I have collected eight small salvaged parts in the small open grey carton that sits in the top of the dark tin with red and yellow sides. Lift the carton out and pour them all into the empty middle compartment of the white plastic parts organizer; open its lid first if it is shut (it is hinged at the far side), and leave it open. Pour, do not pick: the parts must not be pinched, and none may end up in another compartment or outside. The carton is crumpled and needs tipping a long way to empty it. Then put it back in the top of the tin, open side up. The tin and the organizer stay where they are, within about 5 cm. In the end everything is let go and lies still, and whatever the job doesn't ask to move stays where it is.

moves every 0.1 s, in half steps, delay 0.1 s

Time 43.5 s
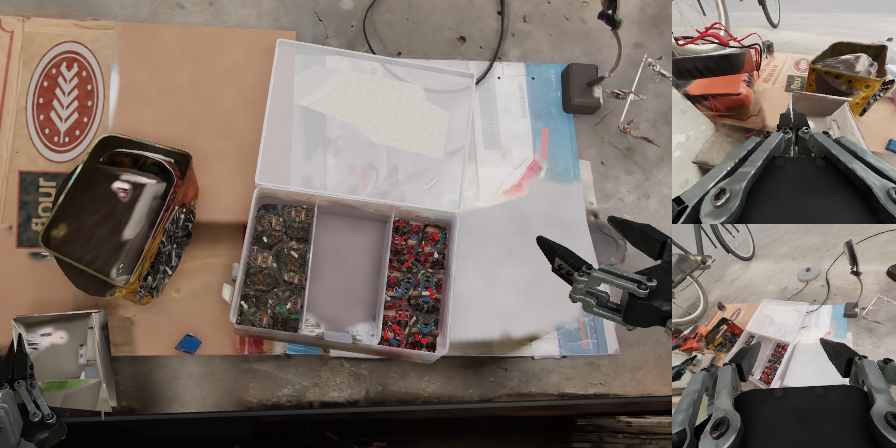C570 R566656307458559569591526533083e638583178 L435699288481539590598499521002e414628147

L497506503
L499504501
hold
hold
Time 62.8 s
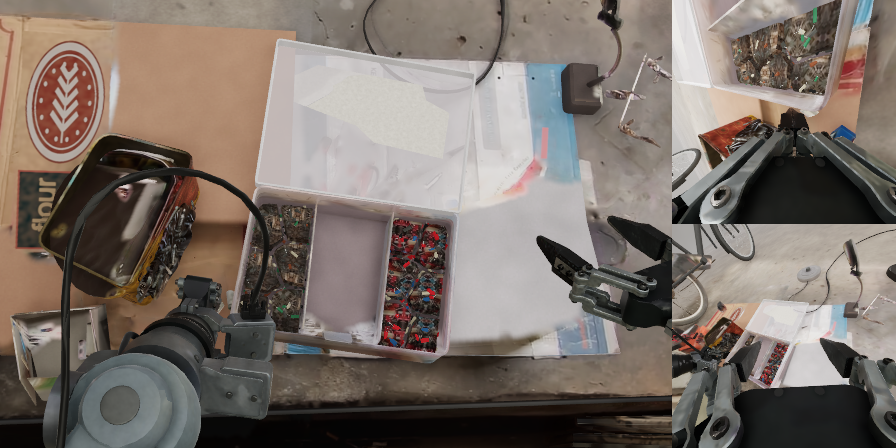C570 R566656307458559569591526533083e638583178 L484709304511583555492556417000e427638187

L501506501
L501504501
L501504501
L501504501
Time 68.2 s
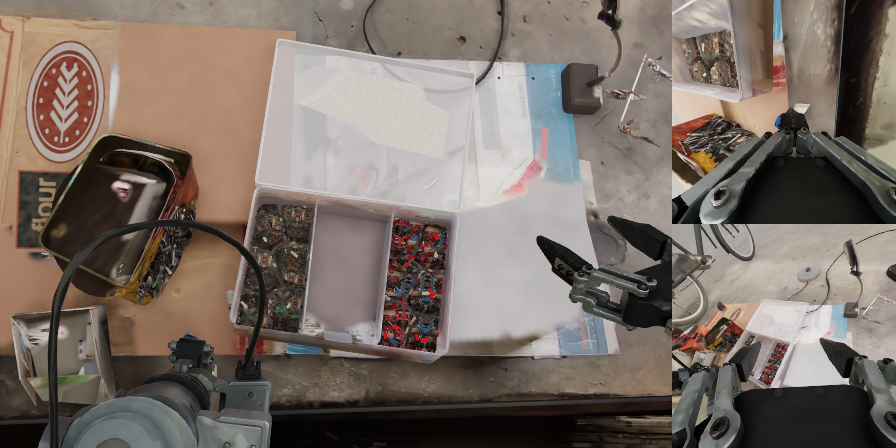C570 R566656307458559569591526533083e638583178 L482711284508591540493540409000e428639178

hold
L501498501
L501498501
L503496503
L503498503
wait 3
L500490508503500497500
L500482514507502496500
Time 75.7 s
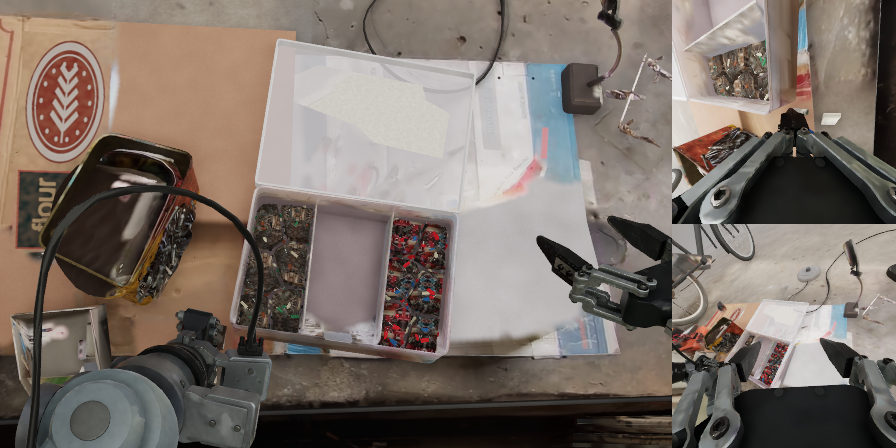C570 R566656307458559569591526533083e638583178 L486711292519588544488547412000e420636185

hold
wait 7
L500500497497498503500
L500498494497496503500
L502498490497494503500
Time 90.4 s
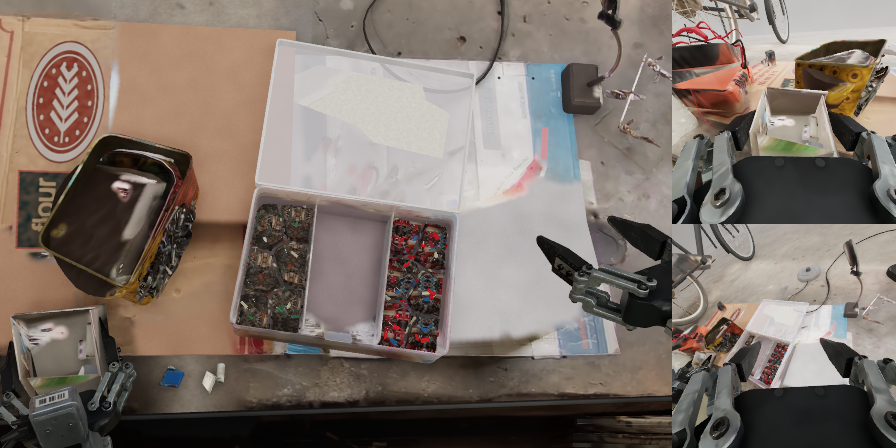C570 R566656307458559569591526533083e638583178 L443703291469528591595505531085e410632171

L500500500500500500488
L503500500500500500488
L501500499500500500494
L501500499500500500494
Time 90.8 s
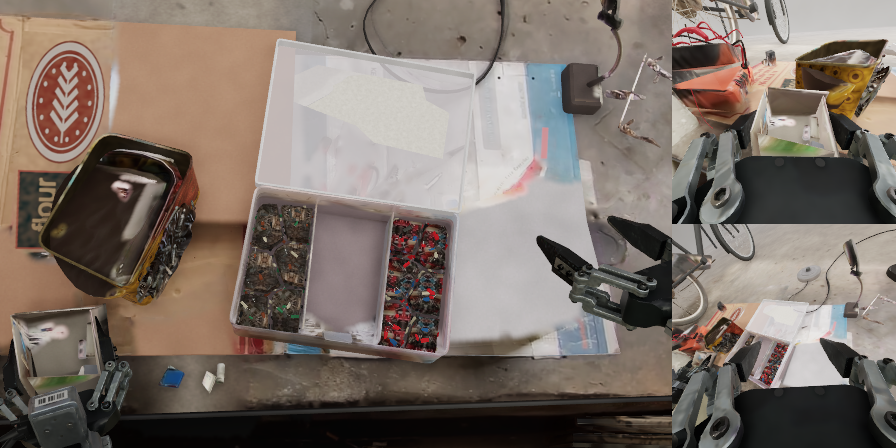C570 R566656307458559569591526533083e638583178 L443702291469528591595505531083e410632171

L503494497500500500494
L503488494500500500504
L501484493
L499482493
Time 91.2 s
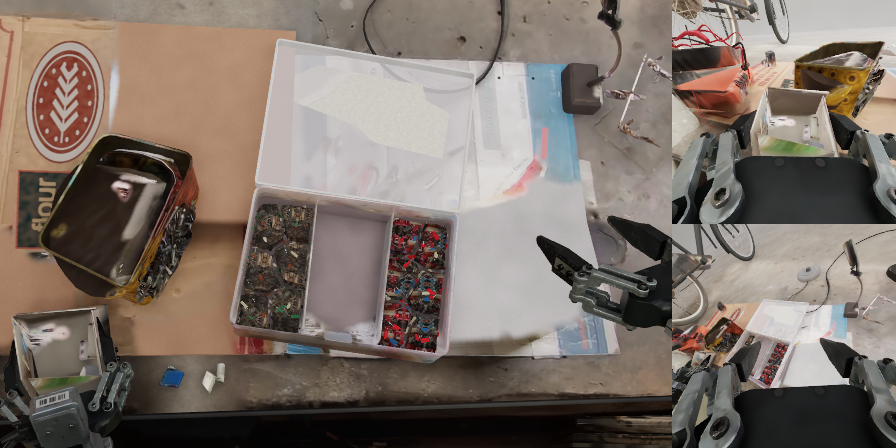C570 R566656307458559569591526533083e638583178 L443701290469528591595505531083e409632171

L499488496
L500494497
hold
hold
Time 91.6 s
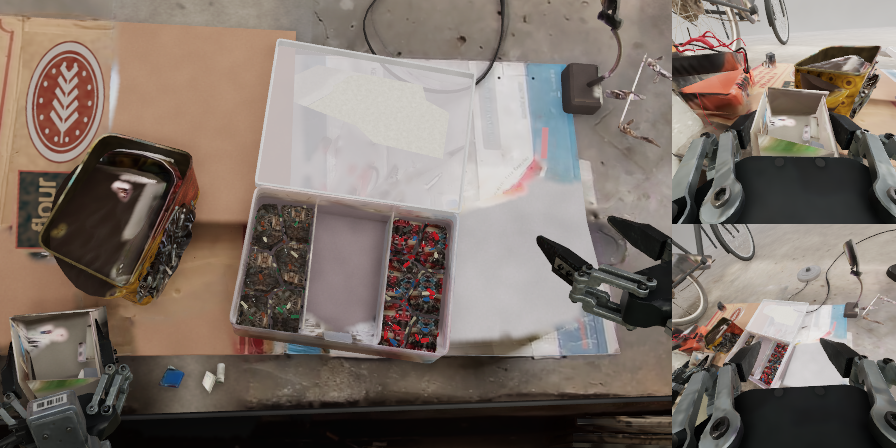C570 R566656307458559569591526533083e638584178 L443700289469528591595505531083e408631170

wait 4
R477506491503494497460 L503498492
R455512485504488496460 L504498482497500500500
R432516479503484497460 L510500473494502497500
R427516479503482497460 L512498469494502497500
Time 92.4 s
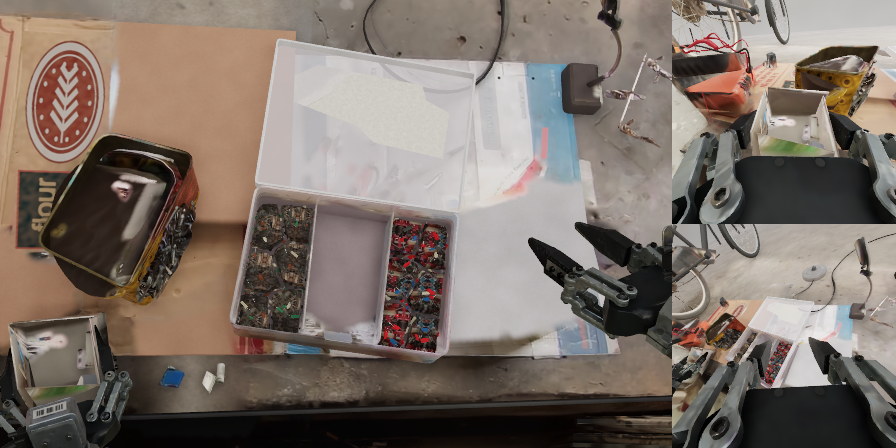C570 R559659305455558568589523540043e637587179 L444699287469529590595505531083e408630169

R425516478504482496460 L513498468496502499500
R451512484503488497470 L510500479
R449510485501488499488 L509500480496502499500
R439514484503484494500 L509498475494502500500
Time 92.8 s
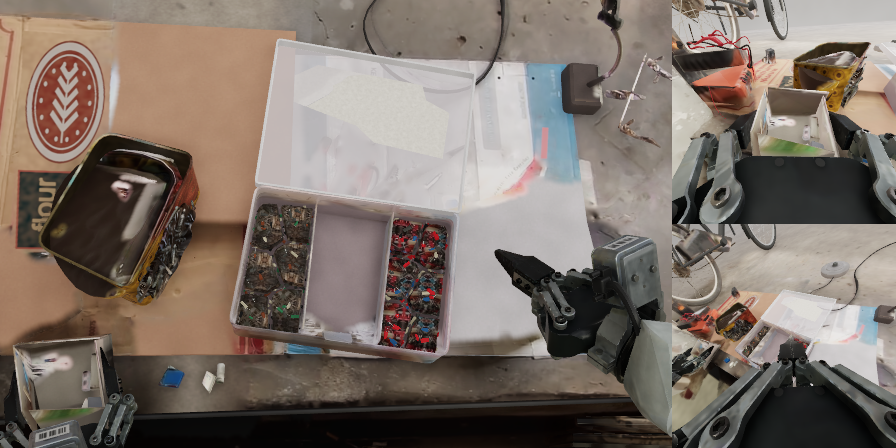C570 R548661302450558564585519549000e634592181 L446699282471532590595506529083e406629166

R424518477503482494500 L510498468493502499500
R449510482501488499500 L509500477
R451508484501488499500 L507500479
R442514484504486496500 L510500473496500499500
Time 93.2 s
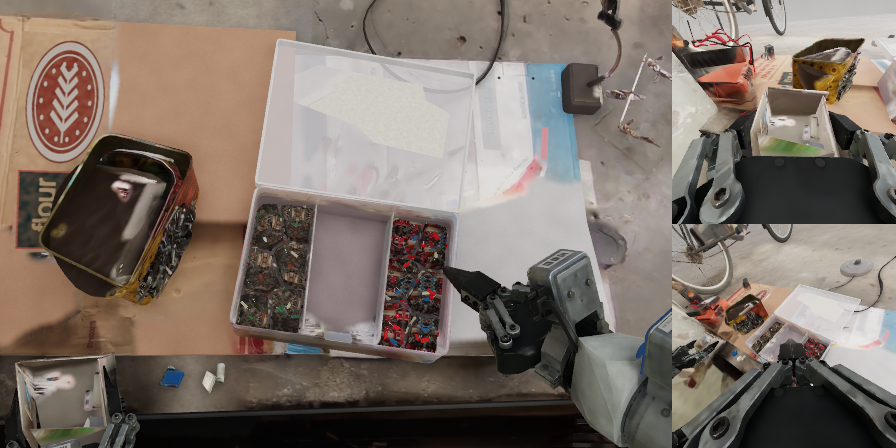C570 R537664298446559560581515557000e631598183 L447699277471535589596506529083e404628163

R424518477503482497500 L513500468494502497500
R449512482501488499500 L510498479
R453512487503488497500 L507500479496502499500
R442516484503486494500 L510500473
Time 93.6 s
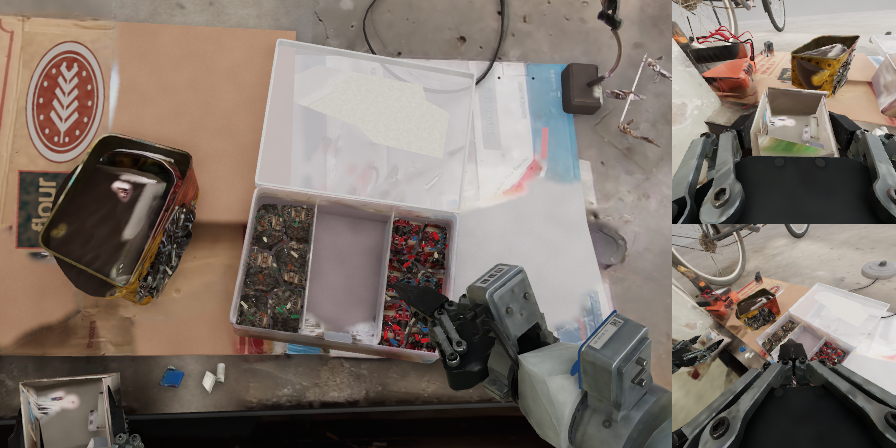C570 R525667295442559556575512565000e628602186 L449698272473537589596506527083e403626161

R427520477501482496500 L512500466494502500500
R452512485503488497500e491508525 L509500477
R456518487503490497500e490508527 L510500482496500499500
R446524485503488494500 L513504476494500497500
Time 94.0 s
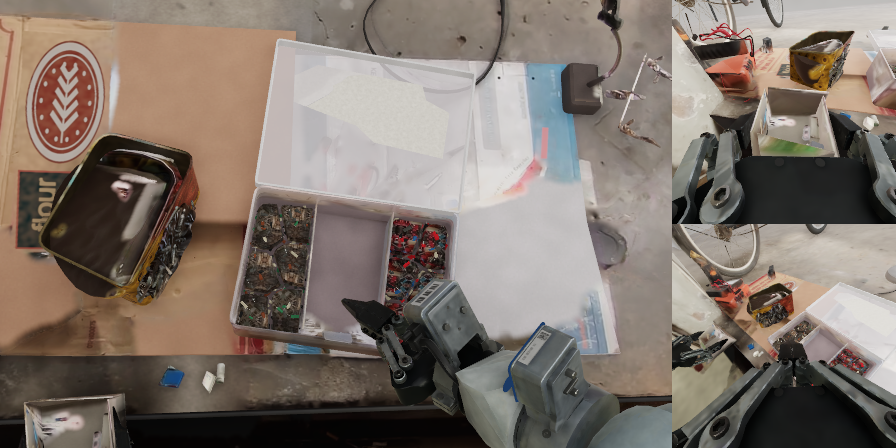C570 R514670292438559552569508572000e624607191 L450698267473540588596506526083e402625159

R434526481501486496500 L519506471493502496500
R437530484503486497500 L523514478493502499500
R441536485503486497500 L523520486493502499500
R449534485501488496500 L521520490494500497500
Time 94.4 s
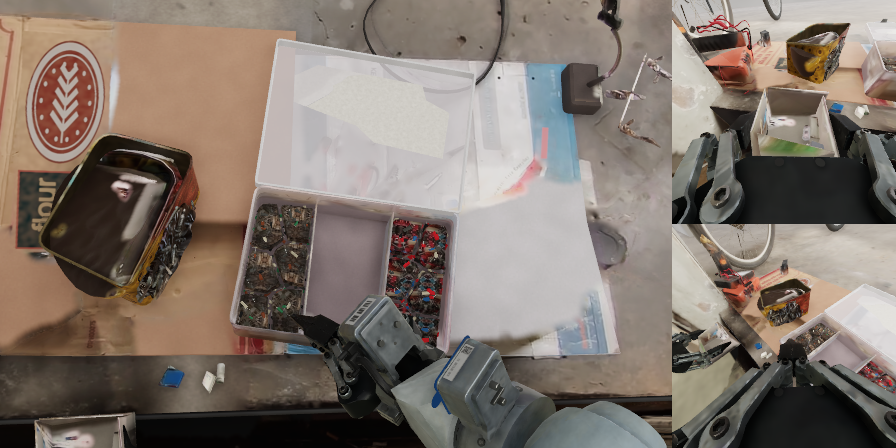C570 R501676288435560547561505579000e619612196 L455700263475544586597506525083e403626158

R449536488501490496500 L520522497494500497500
R445542489501490496500 L525528500493502499500
R455536488501492499500e476514529 L521522502
R458536491501492499500e477512528 L520522500496500499500e523512497
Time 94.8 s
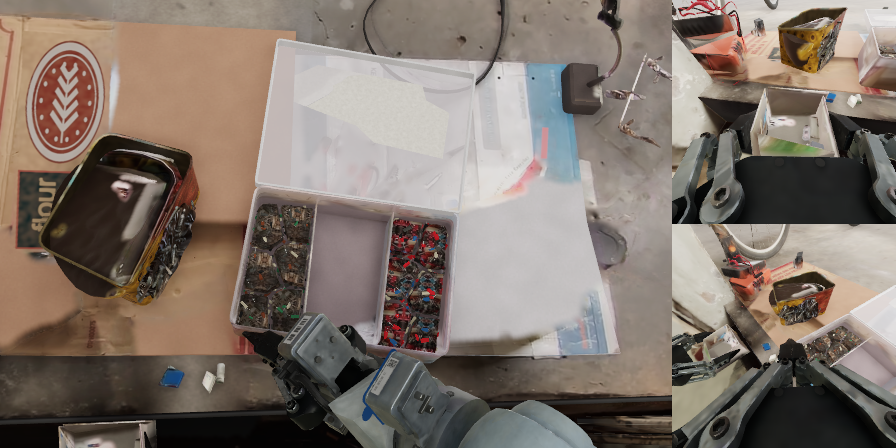C570 R491683285433560543556503583000e612617200 L458704262476548585597506524083e406628158

R452544491501492496500 L524528502494500497500e525514497
R456536490500492497500 L518524502
R461540491501492499500 L516524502494500500500
R459546495503492497500 L523526503493502499500
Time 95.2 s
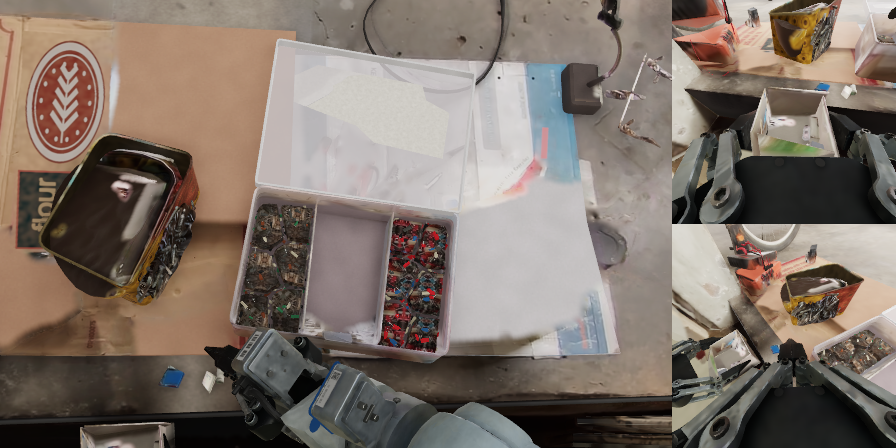C570 R483690284432561540551500586000e607620204 L462709262476551583597505524083e410630158

R466538491 L520520503
R479536498 L516520502
R486540505 L517522503497500500500
R484538498499498499500 L518520504
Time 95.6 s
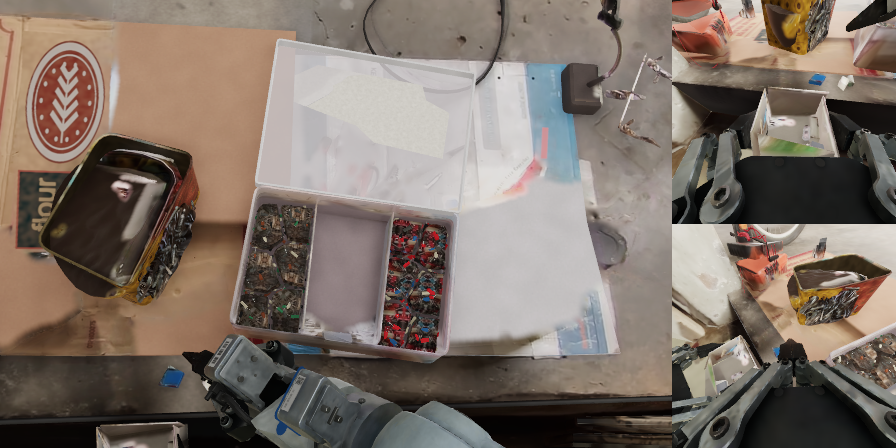C570 R476697283431561539549500587000e602623206 L466713262478553582597505523083e413632159

R494532500 L513516504
R496526504 L511516503
R497524503 L510512504
R497520500 L508510506
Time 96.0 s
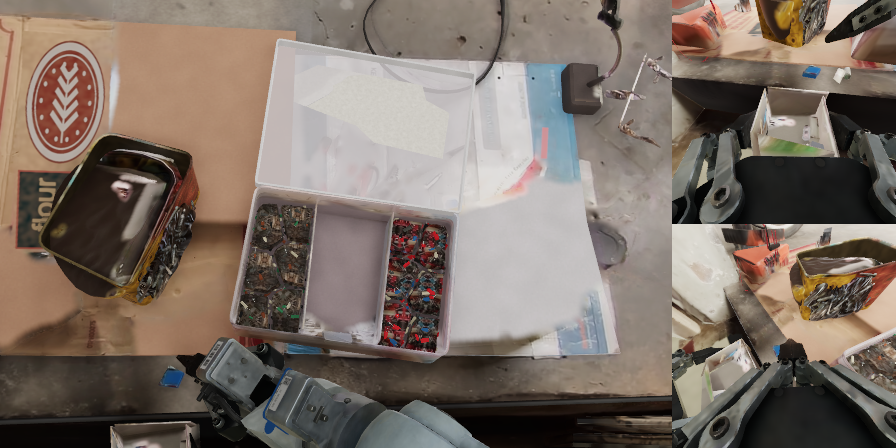C570 R475703284431562538549500587000e599625207 L468716263477554581597505523083e416633160

R499516501 L507508504499500499500
R497516500 L507508504
R497516500 L507508504
R497516500 L507508504
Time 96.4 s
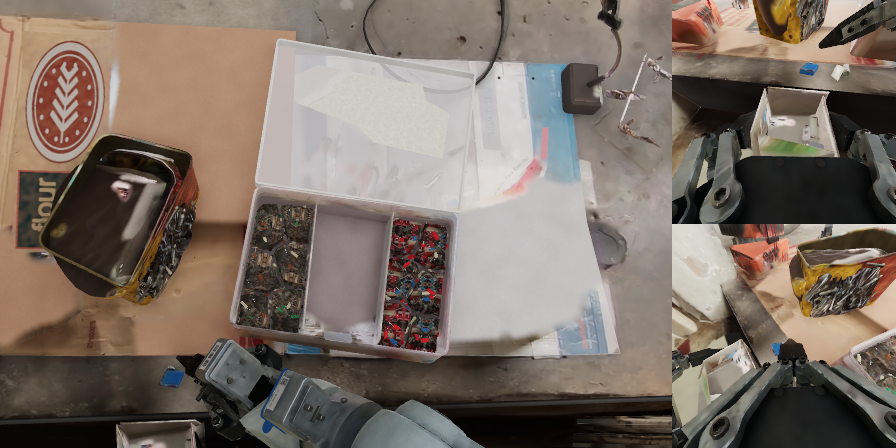C570 R475705284431562538549500587000e597626208 L469717263478554581597505523083e417634161

R497512500 L506506503
R499508499 L503504503
L503502503
hold
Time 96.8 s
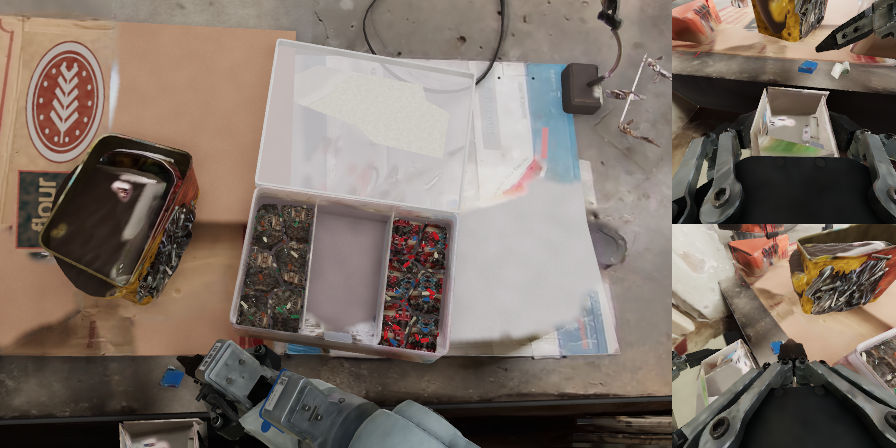C570 R475707284431562538549500587000e596626208 L469718263478554581597505524083e418634161

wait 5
R497502500501496501500
R496506501 L501502501
R496510504501494499500 L501502504500502500500
R491512503500492500500 L501502504
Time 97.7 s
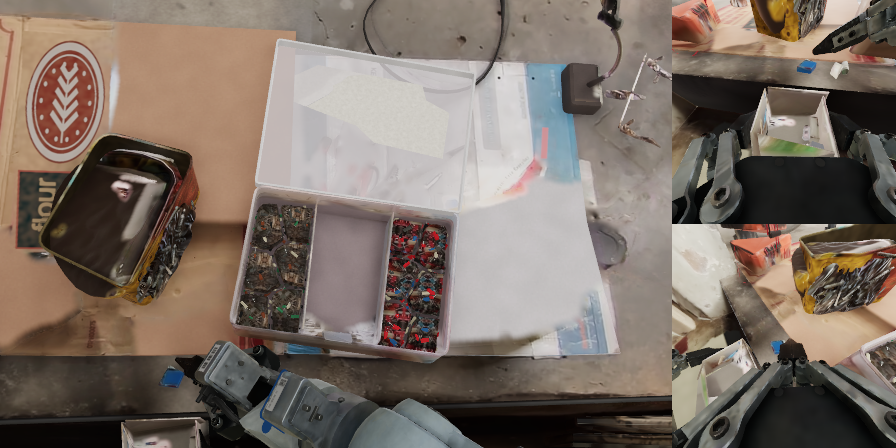C570 R474708284430562536546500589000e596626209 L470718264478554581597504523083e418634161

R496508504500494500500
R500512503 L499502501
R499512499501496501500 L499504501
R496508490501490501500
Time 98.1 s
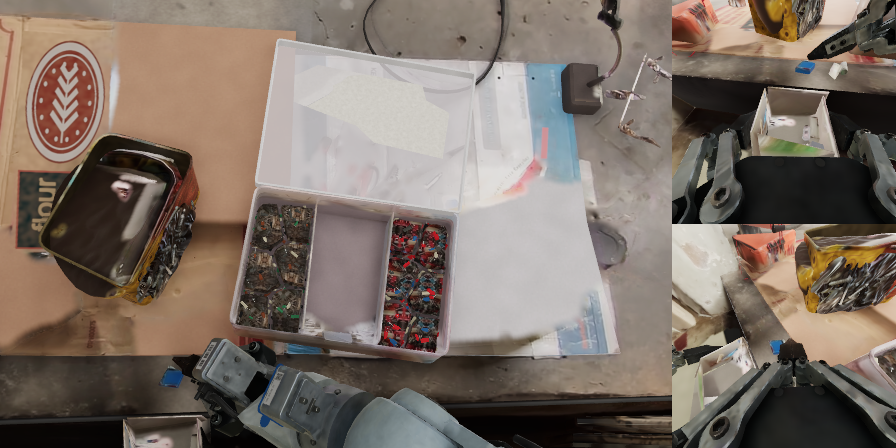C570 R473710284429561534543500590000e594626211 L470718265479554581597505523083e418634162

R499504487500486500500
R500500494500490500500
R501500496501490499500
R499502487501486499500
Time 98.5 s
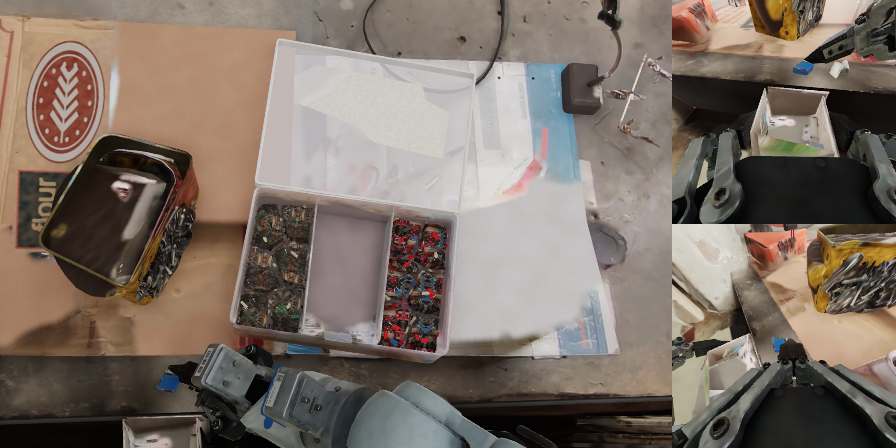C570 R472711281426561528535500593000e594625212 L470718265479554581597505523083e418634162

R499500493500490500500
R501500493500490500500
R500500489500488500500
R501500493501490499500
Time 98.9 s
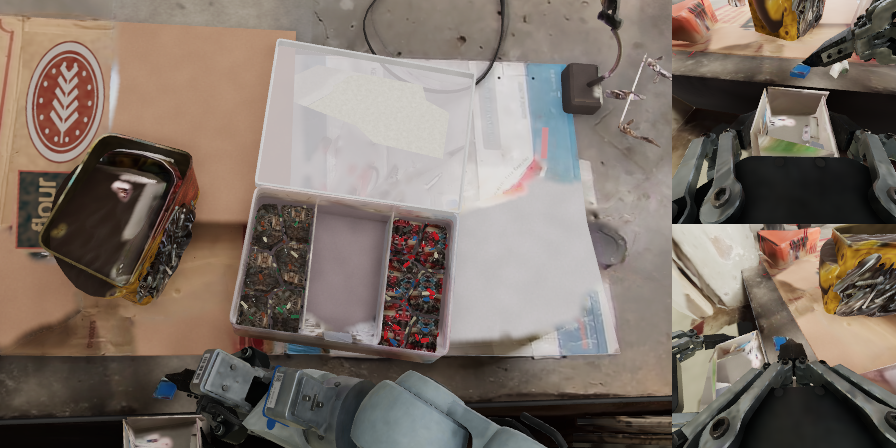C570 R472711279424561522528500596000e595624215 L470718265479554581597505523083e418634162

R501502496501492499500
R500500494500492500500
hold
hold
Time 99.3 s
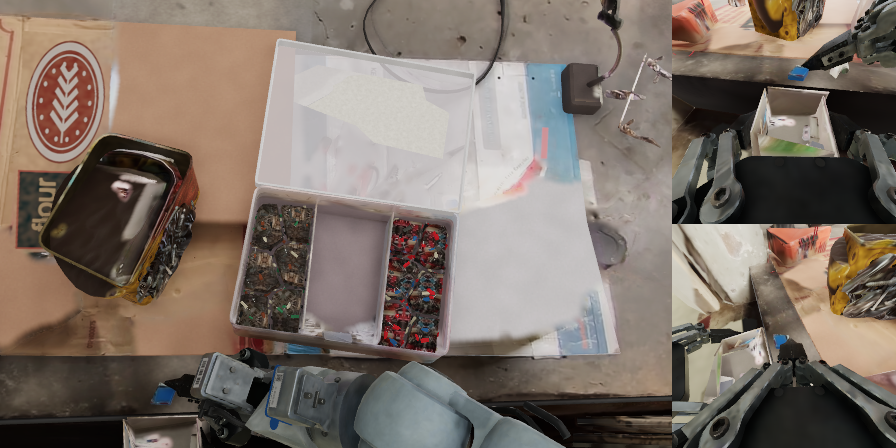C570 R472711278423562519523500597000e595623216 L470719265479554581597505523083e418634162

hold
hold
R500500497500496500500
R499500493500494500500
R497500491500492500500
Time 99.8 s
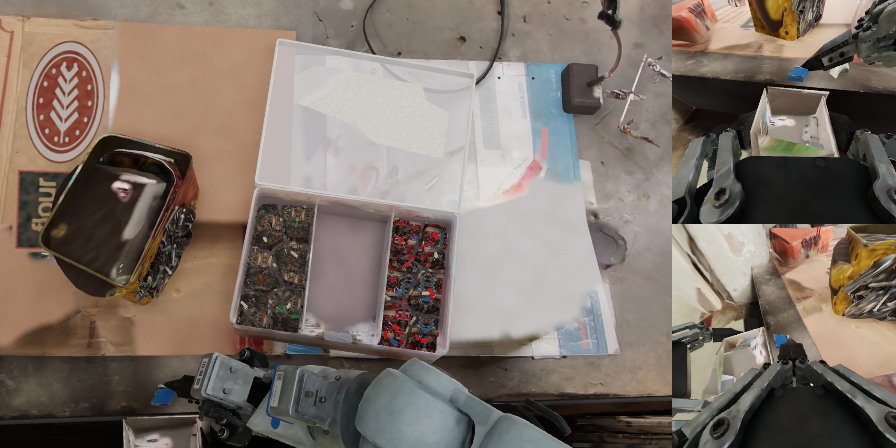C570 R472711278423562517521500598000e594623217 L470719265479554581597505523083e418634162

R495500486500488500500
R497500491500492500500
R499500490500492500500
R497500486500490500500
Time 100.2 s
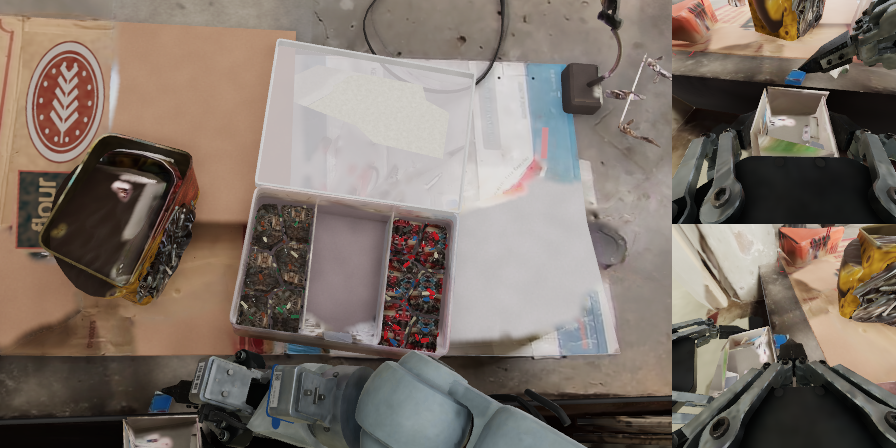C570 R471711275422561512515500599000e594622218 L470719265479554581597505523083e418634162

R497500489500492500500
R497500489500492500500
R497500486500488500500
R499500490500492500500
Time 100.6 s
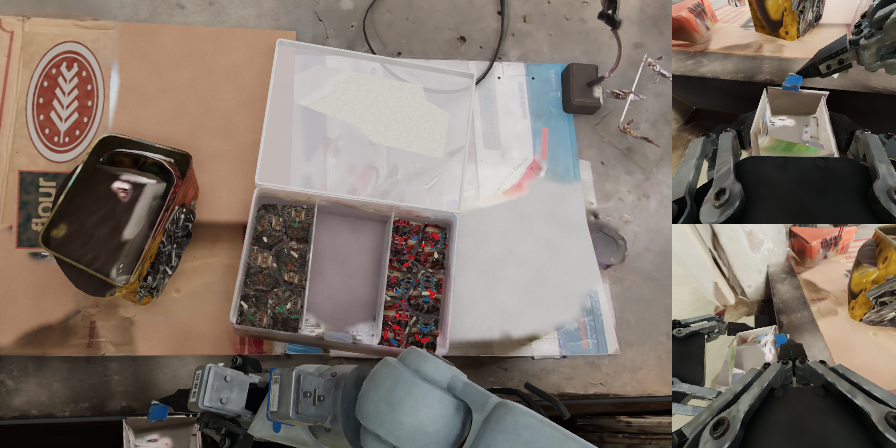C570 R470711272421561506508500600000e594621220 L470719265479554581597505523083e418634162

R497500491500492500500
R497502486500490500500
R497500491500492500500
R499500493499494499500
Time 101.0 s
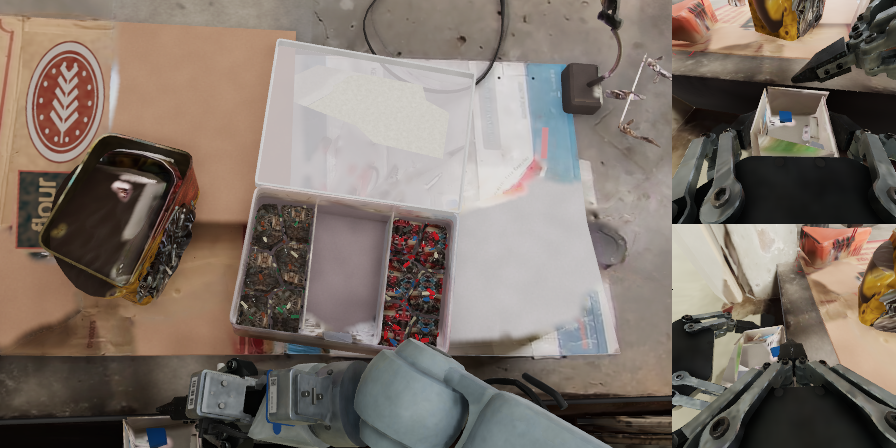C570 R470711271421561502503500600000e593621221 L470719265479554581597505523083e418634162

R497500491500492500500
R499500493
hold
hold
